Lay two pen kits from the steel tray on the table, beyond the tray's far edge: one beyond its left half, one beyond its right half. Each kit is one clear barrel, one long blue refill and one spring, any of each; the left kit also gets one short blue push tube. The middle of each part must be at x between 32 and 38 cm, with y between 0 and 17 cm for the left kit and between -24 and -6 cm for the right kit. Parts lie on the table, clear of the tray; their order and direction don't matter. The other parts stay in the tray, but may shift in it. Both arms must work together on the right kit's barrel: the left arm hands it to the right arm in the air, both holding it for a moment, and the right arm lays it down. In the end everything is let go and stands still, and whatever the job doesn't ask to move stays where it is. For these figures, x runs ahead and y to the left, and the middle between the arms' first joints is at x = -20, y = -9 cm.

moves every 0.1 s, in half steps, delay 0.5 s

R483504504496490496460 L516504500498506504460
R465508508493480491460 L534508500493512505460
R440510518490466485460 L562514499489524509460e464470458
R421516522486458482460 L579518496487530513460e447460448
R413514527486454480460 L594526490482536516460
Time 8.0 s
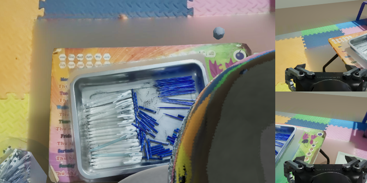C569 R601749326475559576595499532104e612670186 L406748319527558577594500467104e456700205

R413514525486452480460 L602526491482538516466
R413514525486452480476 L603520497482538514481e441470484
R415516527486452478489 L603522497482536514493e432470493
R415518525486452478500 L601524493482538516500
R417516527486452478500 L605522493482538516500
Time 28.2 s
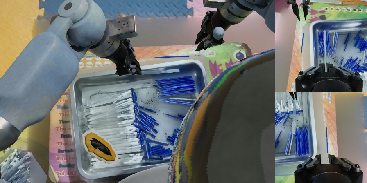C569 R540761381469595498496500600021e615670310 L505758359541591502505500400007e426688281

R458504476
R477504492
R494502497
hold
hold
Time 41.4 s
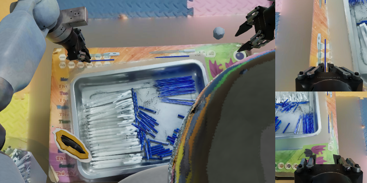C569 R567754381459591498494500600045e631665301 L467784381530595502505500400011e428678296

L589440457502520498500
L611472437502526498500
L625496419500528498500
L628498415500528498500
L627498417500528498500
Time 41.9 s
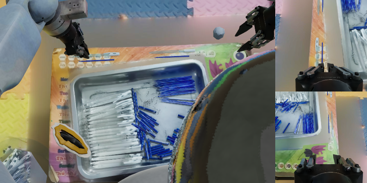C569 R567754381459591498494500600045e631665301 L469771378528596501505499400011e423676294

L627498417500528498500e529510515
L623508418500528500500e538512520
L623516420500528500500
L614534428500516498500
L602552430
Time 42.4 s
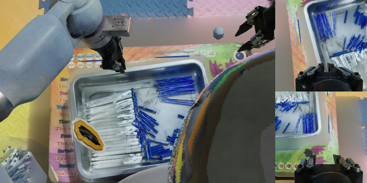C569 R567754381459591498494500600045e631665301 L496765362529596496484501401011e424679292

L570548447
L548536465
L517520490
L505508494
hold
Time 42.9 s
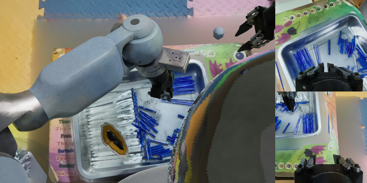C569 R567754381459591498494500600045e631665301 L527770343528596491466502406011e434684294

hold
hold
L506514499
L512530497
L513534491
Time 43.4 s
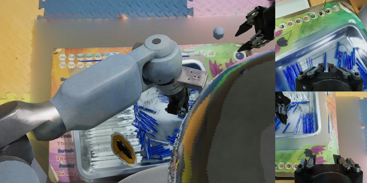C569 R567754381459591498494500600045e631665301 L535777336528595490465501406011e441689293

L505530492
L500520496
L500512496
L502506496498500500490
L502504496500500500490
L502502496500500500495
L502502496
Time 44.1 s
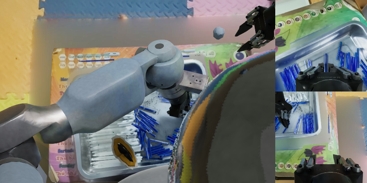C569 R567754381459591498494500600045e631665301 L536782336528595491466501406011e444690292

L500492496
L500482496
L500452498
L500428502
L505448507
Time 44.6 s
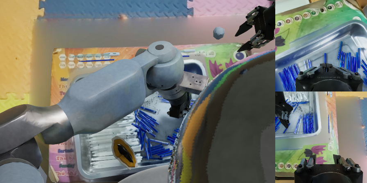C569 R567754381459591498494500600045e631665301 L537783336528595491466501406004e444690292

L505480507
hold
hold
L476490514500498500497
L453482527500494500497
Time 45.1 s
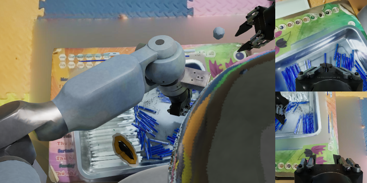C569 R567754381459591498494500600045e631665301 L536775335528596490466500406004e441689293

L416470554500488500497
L397462564500486500497
L379464576502482500497
L382470574502482500497
L380482574502480500497
L377490576500478500497
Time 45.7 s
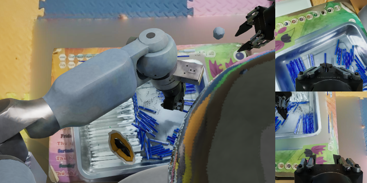C569 R567754381459591498494500600045e631665301 L530772339528595491468500405004e437686293

L373496575500476500497
L373498575500476500497
L378504574500476502497
L380508572502476502497
L412540553502484500497
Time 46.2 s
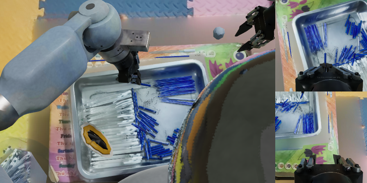C569 R567754381459591498494500600045e631665301 L501765356529595495483500401004e423679291

L436574536500490500497
L477582512
L490574499
L498550496
L498530496
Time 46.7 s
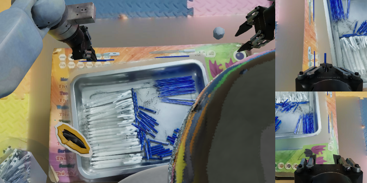C569 R567754381459591498494500600045e631665301 L471767374529596502502501400004e418675291

L498512498
L500506498
hold
hold
hold
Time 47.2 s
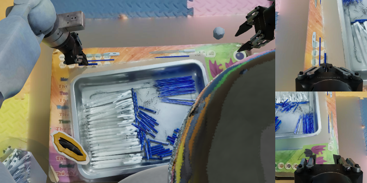C569 R567754381459591498494500600045e631665301 L466783377530595502506501400004e424678293

hold
L500500498500500500514
L500500498500500500508
L500490500500500500505
L498482500
L498458502
L500438504
L512426503
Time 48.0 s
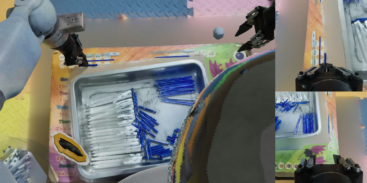C569 R567754381459591498494500600045e631665301 L466784377530596502505500400009e424678293

L523426496
L525448493502510498500
L521468494502520498500
L524480486500534500500
L530482483500544500500
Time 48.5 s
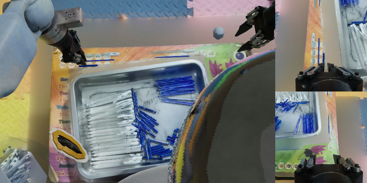C569 R567754381459591498494500600045e631665301 L465776376529596501506500400012e421676292

L544486479500550500500
L547492473500552502500e515478534
L553496469500552500500e517478534
L550496469502552500500
L550500469500552500500
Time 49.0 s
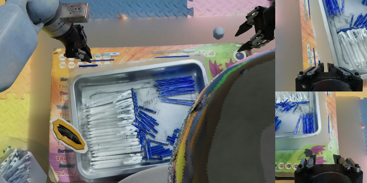C569 R567754381459591498494500600045e631665301 L471766372530595496487500401012e418673293

L551502469500554500500
L547506475500550500500e530482537
L539510476500546502500e528476537
L524510484502532502500
L521510488502522500500
